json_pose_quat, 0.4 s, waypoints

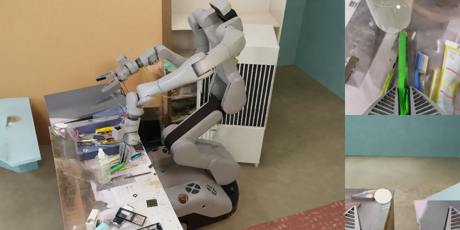R 465 -230 180, 93 0 -37, 0 -100 1, 119. L 487 280 23, 28 10 -95, 36 -93 1, 13. Base. Camera 796 1661 1254, -31 -76 -56, -93 38 0
{"right": {"position": [0.465, -0.230, 0.180], "rotation": [0.002, 0.826, 0.001, 0.563], "gripper": 0.119}, "left": {"position": [0.487, 0.280, 0.023], "rotation": [0.025, -0.972, -0.180, -0.150], "gripper": 0.013}, "base": [0.000, 0.000, 0.000]}

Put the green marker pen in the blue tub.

{"right": {"rotation": [0.003, 0.826, 0.000, 0.563]}, "left": {"position": [0.474, 0.264, 0.063], "rotation": [0.022, -0.978, -0.144, -0.147], "gripper": 0.000}}
